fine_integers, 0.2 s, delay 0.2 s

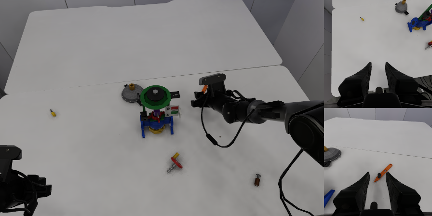R 538 -161 60, 81 19 -55, 23 -97 0, 40. L 219 318 174, 49 -5 -87, -11 -99 0, 34. Camera 14 44 688, 60 -6 -80, -10 -99 0
53829,-16078,6042,-26557,-3040,-14306,4000,21919,31758,17353,30058,-1626,7997,3351

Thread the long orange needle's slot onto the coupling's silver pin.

53862,-16526,4835,-26811,-2892,-13872,4142,21929,31735,17354,30049,-1639,8005,3364
